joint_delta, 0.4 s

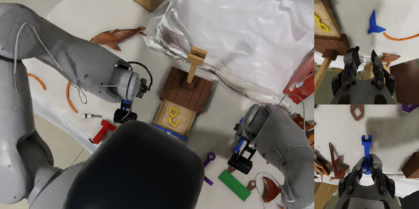R joints 35 -79 -69 -92 -105 -23 -29, 418 -179 41, 0 -1 -100, -6 100 -1, 12. L joints -45 -61 63 -124 83 -35 -14, 357 209 96, 26 4 -97, -31 95 -5, 31. Camera 122 -30 1221, 19 12 -97, 54 -84 0

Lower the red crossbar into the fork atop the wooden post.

R472565582460862317764488 L500500500500500500500501
